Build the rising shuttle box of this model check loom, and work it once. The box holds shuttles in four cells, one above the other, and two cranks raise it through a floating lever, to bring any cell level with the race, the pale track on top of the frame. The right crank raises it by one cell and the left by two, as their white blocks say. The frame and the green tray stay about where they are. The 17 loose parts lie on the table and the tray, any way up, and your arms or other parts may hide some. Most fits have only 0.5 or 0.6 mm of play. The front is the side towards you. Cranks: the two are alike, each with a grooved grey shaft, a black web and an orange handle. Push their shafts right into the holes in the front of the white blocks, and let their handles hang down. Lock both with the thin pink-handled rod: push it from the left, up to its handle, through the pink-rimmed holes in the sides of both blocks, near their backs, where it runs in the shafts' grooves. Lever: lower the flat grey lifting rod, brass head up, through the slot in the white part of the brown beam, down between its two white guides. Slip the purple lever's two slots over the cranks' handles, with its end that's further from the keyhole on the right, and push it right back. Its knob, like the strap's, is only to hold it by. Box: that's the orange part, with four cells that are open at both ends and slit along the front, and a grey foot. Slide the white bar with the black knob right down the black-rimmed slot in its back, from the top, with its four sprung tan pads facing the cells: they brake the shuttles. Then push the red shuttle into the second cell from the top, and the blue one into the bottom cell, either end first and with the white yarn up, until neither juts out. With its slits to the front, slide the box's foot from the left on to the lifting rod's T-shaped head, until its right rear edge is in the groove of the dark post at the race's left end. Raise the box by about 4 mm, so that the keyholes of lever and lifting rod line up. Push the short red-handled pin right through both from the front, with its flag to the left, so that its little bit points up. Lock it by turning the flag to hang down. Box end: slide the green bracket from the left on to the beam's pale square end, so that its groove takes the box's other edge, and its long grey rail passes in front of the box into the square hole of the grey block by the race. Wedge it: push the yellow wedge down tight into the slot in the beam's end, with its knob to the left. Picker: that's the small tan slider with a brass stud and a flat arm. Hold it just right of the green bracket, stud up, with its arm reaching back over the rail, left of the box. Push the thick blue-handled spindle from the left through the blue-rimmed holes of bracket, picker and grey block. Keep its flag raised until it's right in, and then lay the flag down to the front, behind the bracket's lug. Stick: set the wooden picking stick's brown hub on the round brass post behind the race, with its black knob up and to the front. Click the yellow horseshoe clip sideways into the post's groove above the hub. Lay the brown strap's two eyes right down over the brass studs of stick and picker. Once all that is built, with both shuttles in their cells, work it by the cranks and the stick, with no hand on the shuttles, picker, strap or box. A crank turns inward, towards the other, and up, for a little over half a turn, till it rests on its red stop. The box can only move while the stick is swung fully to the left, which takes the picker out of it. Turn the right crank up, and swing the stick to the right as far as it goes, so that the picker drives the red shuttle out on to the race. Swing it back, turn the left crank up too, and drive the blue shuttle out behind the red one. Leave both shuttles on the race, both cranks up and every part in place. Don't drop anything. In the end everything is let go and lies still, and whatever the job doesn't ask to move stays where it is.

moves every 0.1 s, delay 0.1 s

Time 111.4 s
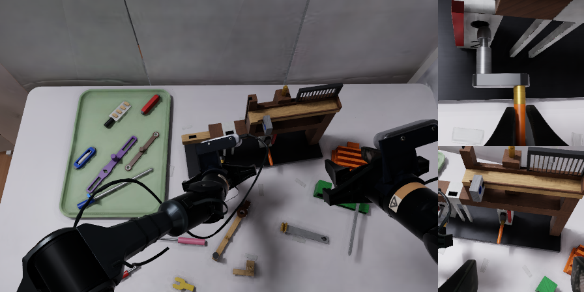C566 R550634306475566571594501533062 L501694324513581557596474513007

L498503497
L498503497
L498503497
L498503497
L498503497
L498503497
L498503497
L498503497
L498503497
L498502498
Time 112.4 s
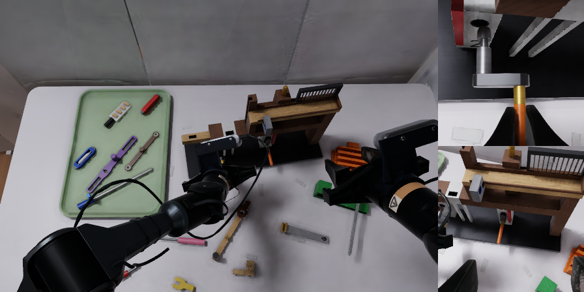C566 R550634306475566571594501533062 L501694324513581558596474514007

hold
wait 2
L499501496
L500501491
L500500493
L500498496
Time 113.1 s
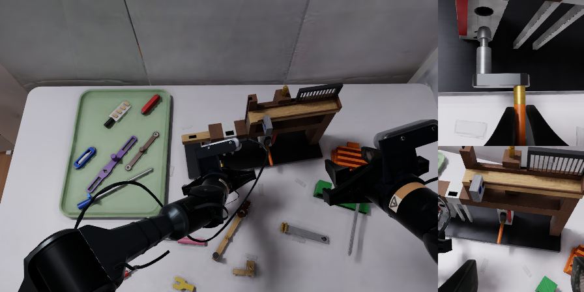C566 R550634306475566571594501533062 L501696322513581557596475514007

L499496502
L498495505
L498495508
L498495510
L499495508
L500495506
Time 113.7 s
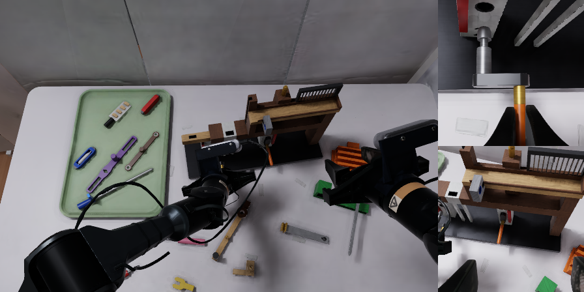C566 R550634306475566571594501533062 L501696322513581557596476514007

L501496505
L501496504
L501497504
L501497504
L501497504
L501497504
L501497504
L500497504
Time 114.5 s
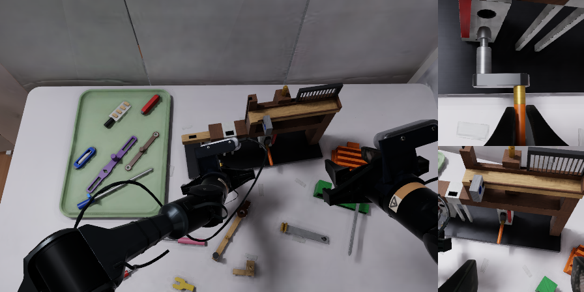C566 R550634306475566571594501533062 L500696323513581557596475514007

L500498503
hold
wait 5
L500499503
L499499505
L499499505
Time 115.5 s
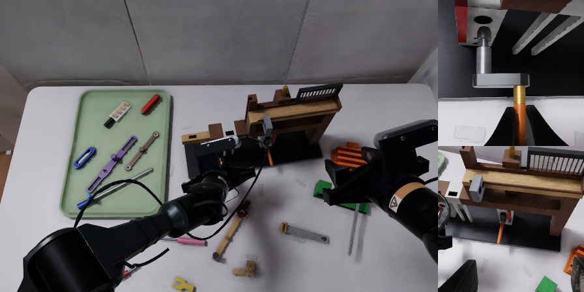C566 R550634306475566571594501533062 L501695324513581557596475514007

L499500505
L499500505
L499500506
L499500506
L500500504
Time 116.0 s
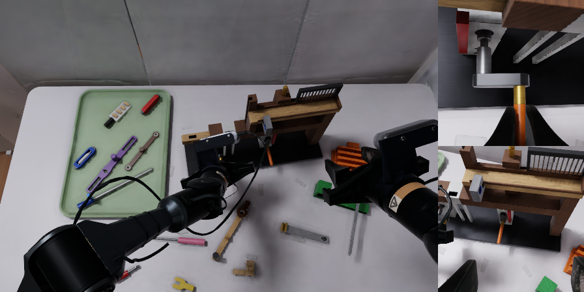C566 R550634306475566571594501533062 L500695326513581557596475514007

L500499502
hold
hold
L500500503500500500508
L499500505
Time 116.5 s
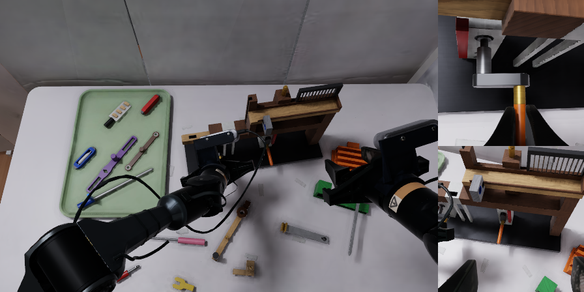C566 R550634306475566571594501533062 L500695327513581557596475514007

L499500508
L499500509
L499500510
L498500511
L499500508
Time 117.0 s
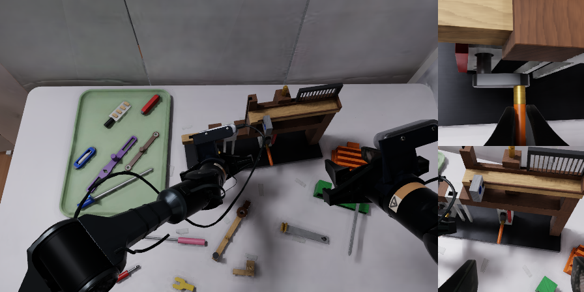C566 R550634306475566571594501533062 L499695330513581557596475514007

L499500507
L499500508
L498500510
L498500511
L499500508
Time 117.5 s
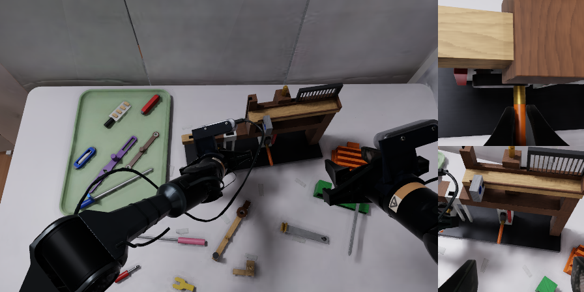C566 R550634306475566571594501533062 L499695333513581557596475515007

L499500505
L500500502
L501501500
hold
hold
hold
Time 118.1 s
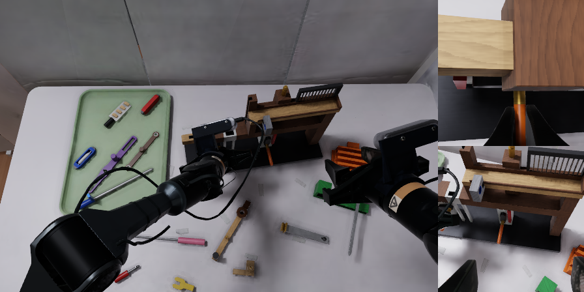C566 R550634306475566571594501533062 L499695333513582556596474515007

hold
R488499508498494498500 L498509500501501501490
R477499515495488496500 L496517500
R460498528494479497500 L493522499500500500494
R449499536493474498500 L489525498499500501494
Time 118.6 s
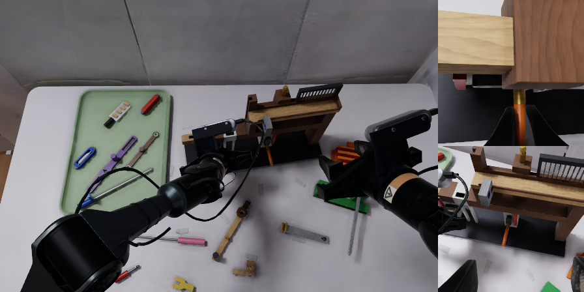C566 R544634310469569565590499543062 L499696333514580559595473514007

R443501543495470500500 L483522498499500501494
R441500545497469502500 L478519498
R442501548501468504500 L478518498498500503527
R444502548504468506500 L479518498497500505527
R452503544507471507500 L480509484498498505518
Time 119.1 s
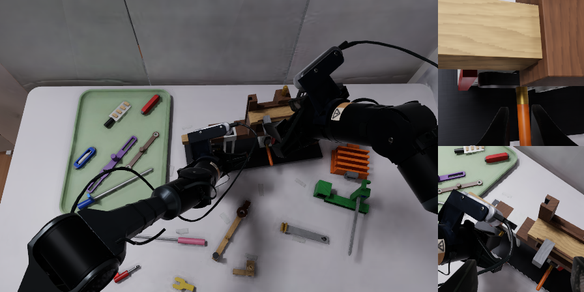C566 R521635328446571545568504574062 L497698334517579559595471512022

R459503540509474508500 L487495469498498503500
R475500524507483506500 L490490464499505510500
R489498510504491504500 L490488468500511518500
R497496502502496502500 L489493476500517524500
R500495500 L487498480498520527500
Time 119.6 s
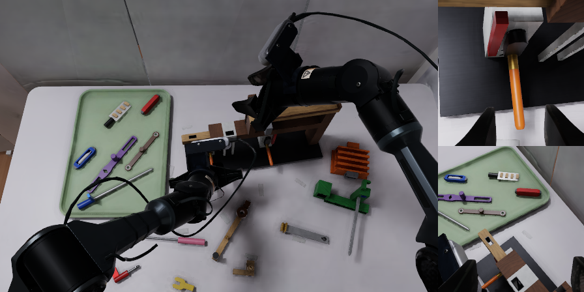C566 R508638339430564534546503589062 L494697324512581558599483504032

R500496500 L487502480496522528500
R501497500 L488502480494523528500
R501497500 L491501479493524526500
R501497500 L492501478491524525500
R500498500 L492502475490525524500
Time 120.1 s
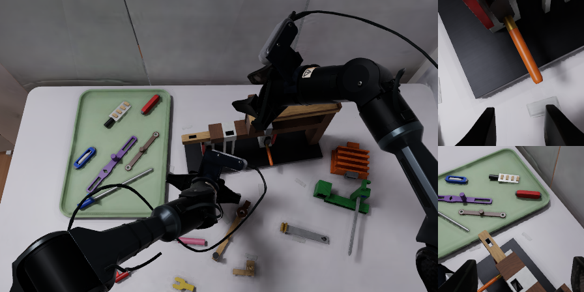C566 R508637340430563534545503589062 L490698317499586550593519469032

R500498500 L493502473488525523500
R500498500 L493502470486526522500
R500498500 L494502469485526520500
R500497500 L495502467484527518500
R501498500 L496502466483527517500
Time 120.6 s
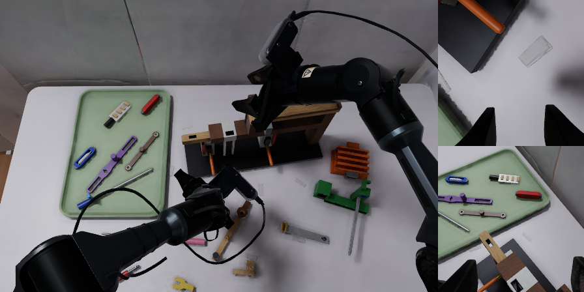C566 R508637339430563533545503589062 L489699308490592538566535433032

L498501465482528515500
L498500463481528514500
L499501463481527512500
L499500463481526511500
L499500466482524509500
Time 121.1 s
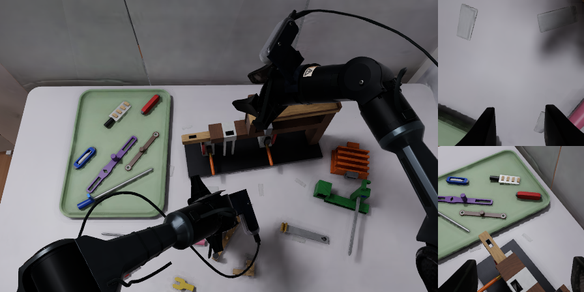C566 R508637340429563533545503589062 L489699296484596521527525407032

L499501468483522507500
L499502470484520506500
L500503471485519505500
L499509476488514504500
L497514480490510503500
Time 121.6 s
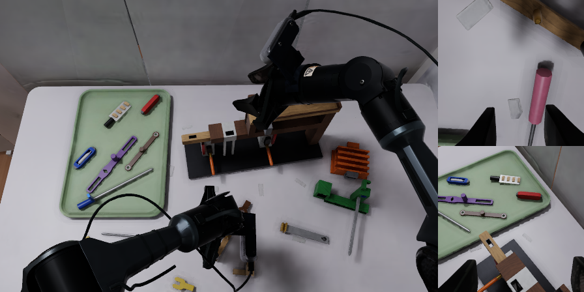C566 R508636340429563533544503590062 L490699287482598508496508400032

L497512485493504502500
L497508488495502501500
L497505491497500501500
L498503492
L498503492
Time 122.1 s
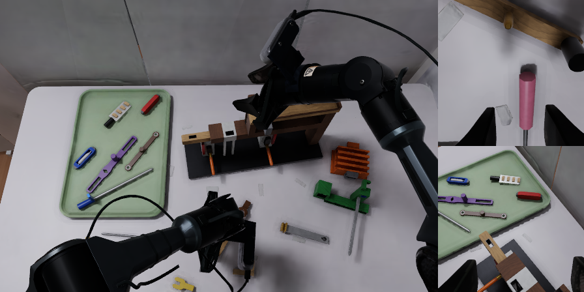C566 R508636340429563533544503590062 L489702284481598504490502401032

L497503491
L498503492
L498503492
L498503492
L498503492
L498503492
L498502493
L499501495
L499501497
L499500498
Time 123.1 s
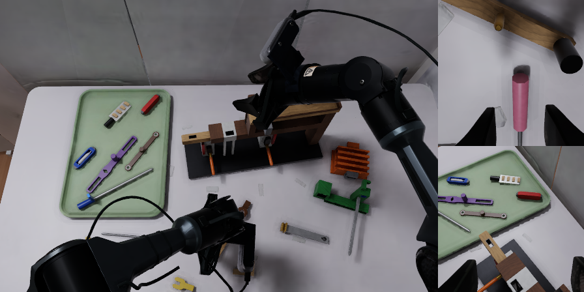C566 R508636340429563533544503590062 L489702283480598503490501400032

L499500498
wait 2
L499512499
L499524499499500501500
L498528500500499502500
L498526501
L498518502
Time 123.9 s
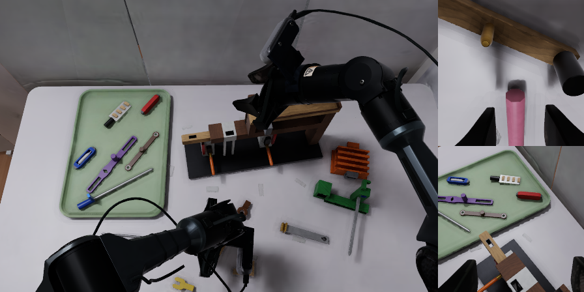C566 R508636340429563533544503590062 L489710282479598501491499400032

L499512502501500501500
L499506503
L499503503
L499501502
L499500502
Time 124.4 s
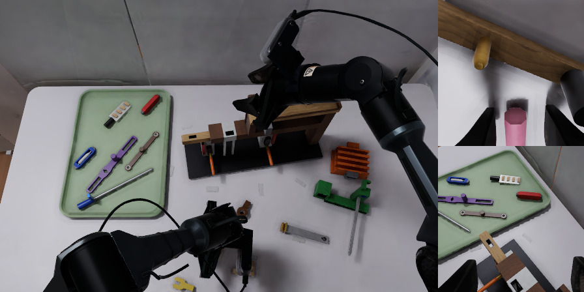C566 R508636340429563533544503590062 L488713282479598501491499400032

L499500502
L499500502
L499500502
L499500502
hold
hold
L499501501
L499501502
L499501502
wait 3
L500501501500500500468
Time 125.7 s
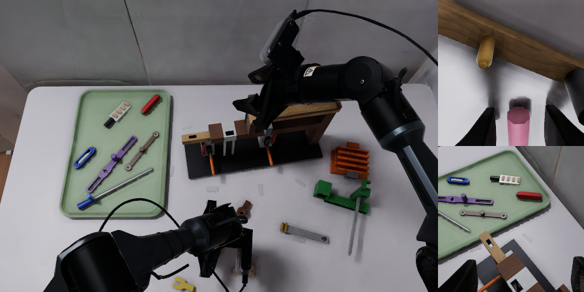C566 R508636340429563533544503590062 L488714282478598502491500400032

L500500501500500500468
L500500500499499500483
L500500499499499501488
L500500499499500501488
L500500499499500500488
L499484502500496499490
L499469505500491498490
L493465514500481496490
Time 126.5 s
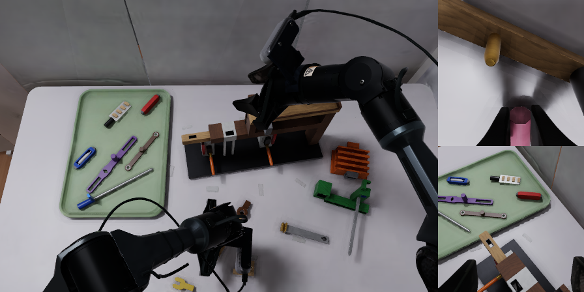C566 R508636340429563533544503590062 L488712283478598503491501400013

L488467522500472495490
L483475526500466495490
L481481526499464495490
L481483526499464494490
L480484526500464493490
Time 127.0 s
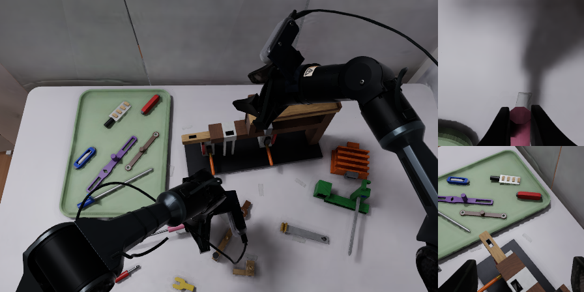C566 R508636340429563533544503590062 L482704294485599496531501405013

L480483526500463493490
L480482526500463493490
L479481527500463493490
L478480526500463493490
L476481525500463493490
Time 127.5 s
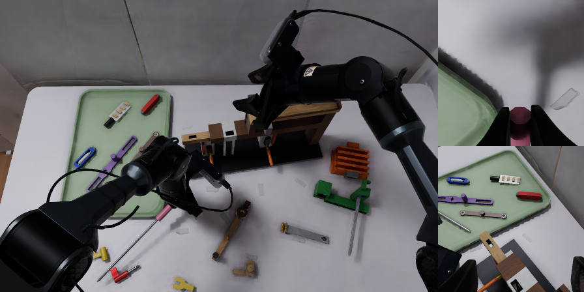C566 R508636340429563533544503590062 L472699306496600492574498433013

L476481524500463493490
L475483523500463494490
L475483522499463494490
L475485520499463494490
L475486519499463494490
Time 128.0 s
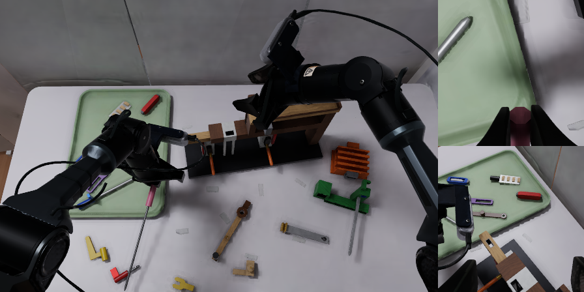C566 R508636340429563533544503590062 L460696316506600493597493479013

L475488518498463495490
L475488518498463495490
L475490516497463496490
L474493514496463496490
L474496512495463496490
